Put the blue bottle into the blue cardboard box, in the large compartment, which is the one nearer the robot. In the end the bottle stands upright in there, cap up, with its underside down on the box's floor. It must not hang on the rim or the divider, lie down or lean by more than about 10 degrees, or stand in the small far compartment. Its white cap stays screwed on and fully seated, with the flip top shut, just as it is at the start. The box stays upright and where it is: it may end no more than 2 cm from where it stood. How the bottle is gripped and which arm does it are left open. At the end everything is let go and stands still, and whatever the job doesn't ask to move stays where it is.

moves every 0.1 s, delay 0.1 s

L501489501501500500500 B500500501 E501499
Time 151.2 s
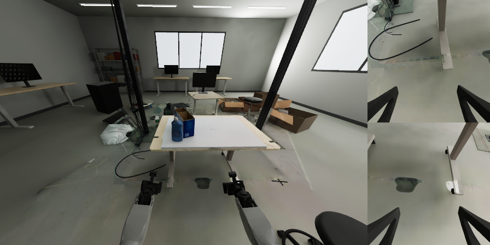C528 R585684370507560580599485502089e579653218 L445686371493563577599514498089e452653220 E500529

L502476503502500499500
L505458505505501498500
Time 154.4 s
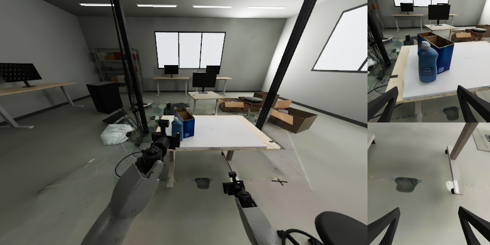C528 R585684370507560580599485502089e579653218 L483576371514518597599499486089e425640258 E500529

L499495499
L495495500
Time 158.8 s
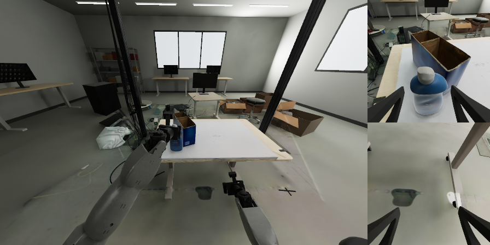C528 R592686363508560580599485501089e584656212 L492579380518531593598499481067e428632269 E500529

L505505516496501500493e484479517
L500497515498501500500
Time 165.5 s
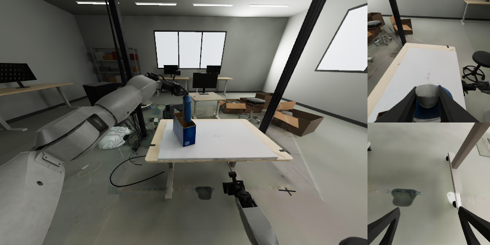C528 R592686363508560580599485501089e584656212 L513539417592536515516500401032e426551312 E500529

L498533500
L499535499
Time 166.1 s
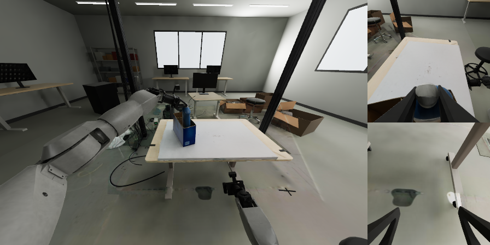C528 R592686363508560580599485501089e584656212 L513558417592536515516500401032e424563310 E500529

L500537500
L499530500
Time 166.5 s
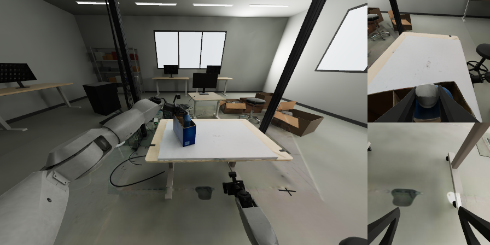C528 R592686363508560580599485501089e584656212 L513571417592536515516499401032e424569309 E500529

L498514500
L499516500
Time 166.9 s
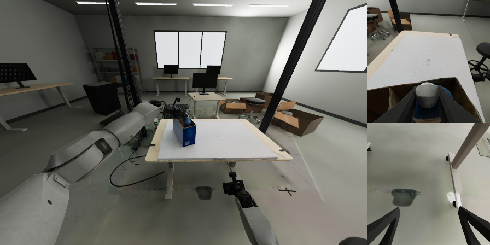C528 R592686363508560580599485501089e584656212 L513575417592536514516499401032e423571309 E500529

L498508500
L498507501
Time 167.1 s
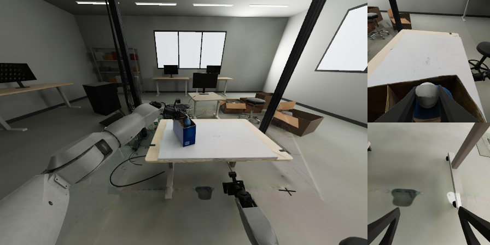C528 R592686363508560580599485501089e584656212 L513577417592536514516499401032e423572308 E500529

L499508501
L498510501
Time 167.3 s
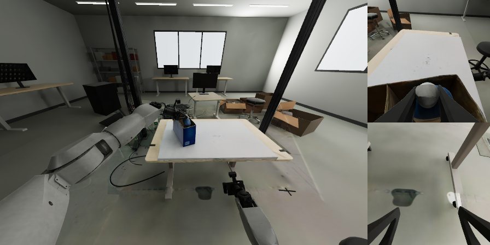C528 R592686363508560580599485501089e584656212 L513578416592536514516499401032e423572308 E500529

L499512500
L499509500
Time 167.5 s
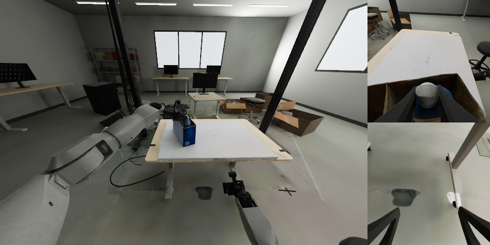C528 R592686363508560580599485501089e584656212 L513579416592536514516499401032e423573308 E500529

L499507500
L499506501
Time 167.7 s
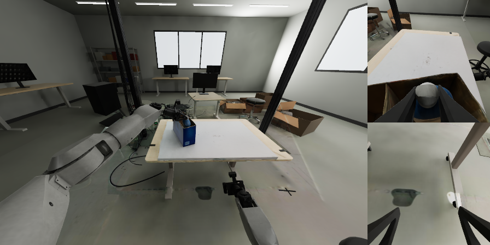C528 R592686363508560580599485501089e584656212 L513579417592535514516499401032e423573308 E500529

L499506501
L499507500
L498507500
L499505500
L499504501
L499503500
L500503500
L500502500
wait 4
L500501500500500500521
L500501500500500500521
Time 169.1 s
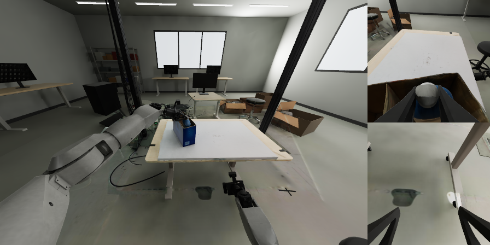C528 R592686363508560580599485501089e584656212 L513579417592536515516500401034e423573308 E500529

L500501500500500500516
hold
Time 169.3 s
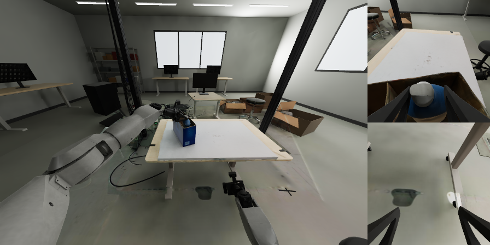C528 R592686363508560580599485501089e584656212 L513580417592536515516500401050e423573308 E500529

hold
hold
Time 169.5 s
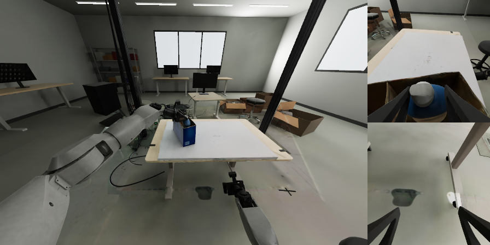C528 R592686363508560580599485501089e584656212 L513580417592536515516500401051e423573308 E500529

hold
L495492499500500500521
L490485498500500500521
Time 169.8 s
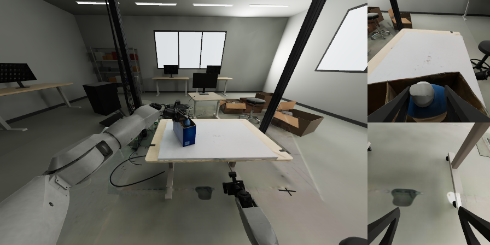C528 R592686363508560580599485501089e584656212 L513580417592536515516500401056e423573308 E500529

L478473496500500500529
L469460496500500500520
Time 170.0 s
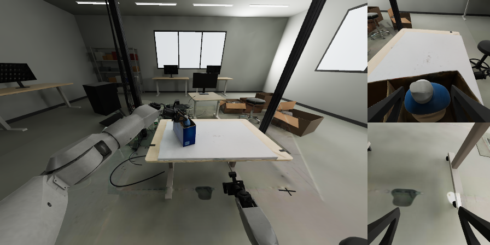C528 R592686363508560580599485501089e584656212 L511578416592536514516500401075e422572308 E500529

L464452496501499499510
L464452497
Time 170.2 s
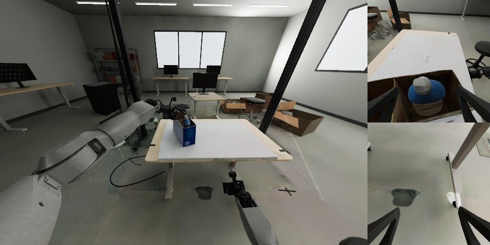C528 R592686363508560580599485501089e584656212 L505570415592536514515499401088e419569307 E500529

L473466496
L482479497
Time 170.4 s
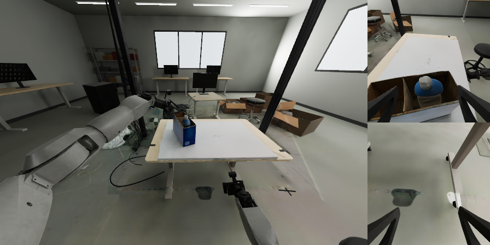C528 R592686363508560580599485501089e584656212 L498561415592535515516501401089e415565305 E500529

L492490498
L499498498e502503501
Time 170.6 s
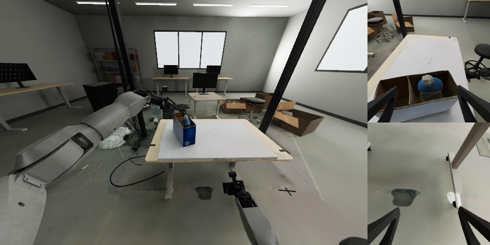C528 R592686363508560580599485501089e584656212 L494557415592535516517501401089e413563305 E500529

L502500499
L502502499
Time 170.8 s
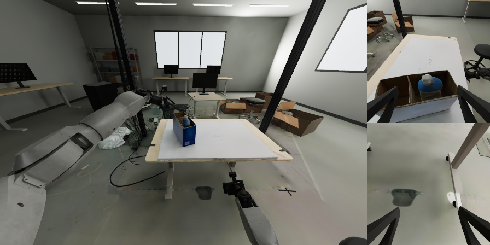C528 R592686363508560580599485501089e584656212 L494556415592535516517501401089e413564305 E500529

L502503499
L502503499
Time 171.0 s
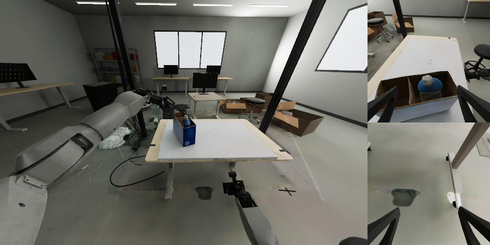C528 R592686363508560580599485501089e584656212 L494556415592535516517501401089e413564305 E500529

hold
hold
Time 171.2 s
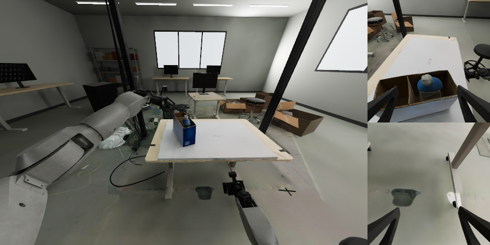C528 R592686363508560580599485501089e584656212 L494557414592535516517501401089e413564305 E500529

hold
hold
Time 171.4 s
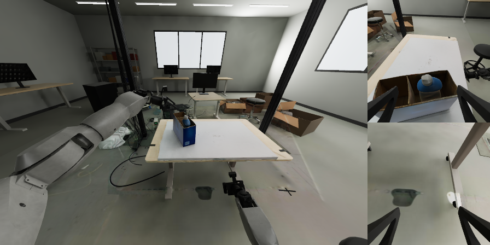C528 R592686363508560580599485501089e584656212 L494557414592535516517500401089e414564305 E500529

hold
hold
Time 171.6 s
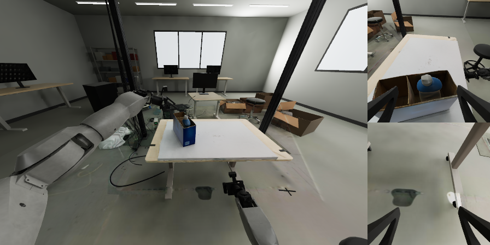C528 R592686363508560580599485501089e584656212 L494557414592535516517500401089e414564305 E500529

hold
hold
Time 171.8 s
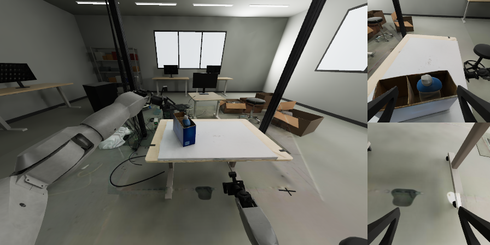C528 R592686363508560580599485501089e584656212 L494557414592535516517500401089e414564305 E500529

hold
hold
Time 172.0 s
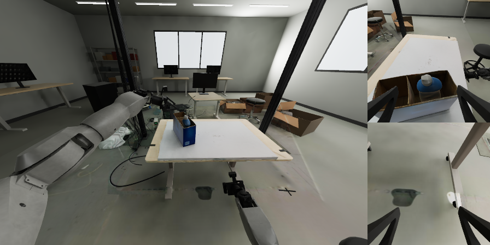C528 R592686363508560580599485501089e584656212 L494557414592535516517500401089e414564305 E500529

hold
hold
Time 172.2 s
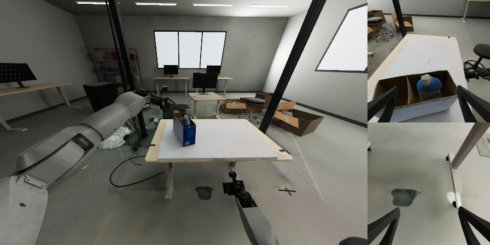C528 R592686363508560580599485501089e584656212 L494557414592535516517500401089e414564305 E500529

hold
hold
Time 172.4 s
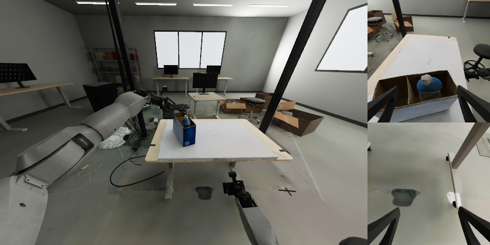C528 R592686363508560580599485501089e584656212 L494557414592535516517500401089e414564305 E500529

done
